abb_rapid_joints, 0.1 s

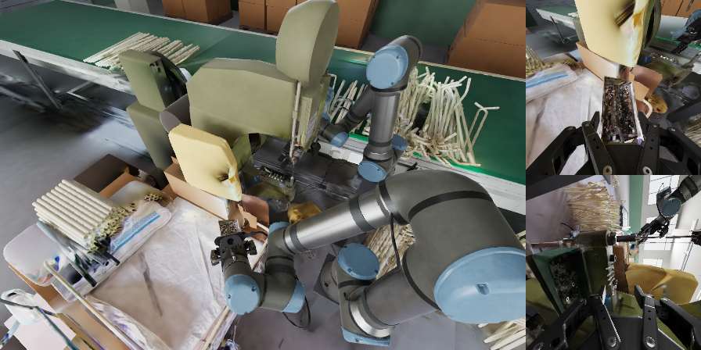R joints 76 -75 148 -171 -19 -173, 415 -12 194, 25 92 -31, 7 30 95, 59. L joints 115 -92 141 -159 -133 61, 387 431 211, 52 -53 -67, -71 -70 0, 75. Camera 123 682 984, 32 -57 -76, -87 -49 0
T_ROB_R: MoveAbsJ [76.1,-75.3,148.1,-170.5,-18.9,-172.6], vmax, fine, tool0;
T_ROB_R: g_MoveTo 59.4;
T_ROB_L: MoveAbsJ [114.5,-92.4,141.1,-159.5,-132.6,61.3], vmax, fine, tool0;
T_ROB_L: g_MoveTo 74.9;

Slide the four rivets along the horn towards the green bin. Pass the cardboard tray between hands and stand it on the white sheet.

T_ROB_R: MoveAbsJ [77.2,-79.5,142.5,-147.0,-22.4,-187.6], vmax, fine, tool0;
T_ROB_R: g_MoveTo 59.8;
T_ROB_L: MoveAbsJ [117.3,-80.7,135.2,-165.6,-132.6,60.9], vmax, fine, tool0;
T_ROB_L: g_MoveTo 35.3;
